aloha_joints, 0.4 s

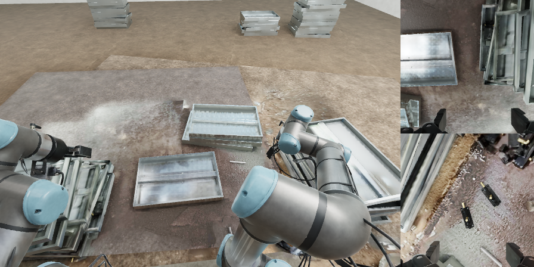R joints 56 -87 109 -119 -84 -66, 518 -463 218, 16 3 -99, -53 84 -6, 88. L joints 72 -126 110 -102 -82 -16, 376 363 449, 49 -1 -87, -1 100 -1, 88. Camera -71 -48 1001, 69 -4 -72, -6 -100 0
[1.257, -2.196, 1.919, -1.781, -1.427, -0.287, 1.00, 0.972, -1.517, 1.902, -2.074, -1.463, -1.157, 1.00]

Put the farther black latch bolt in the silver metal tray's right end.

[1.257, -2.196, 1.919, -1.781, -1.427, -0.287, 1.00, 1.064, -1.206, 1.897, -2.269, -1.568, -1.367, 1.00]
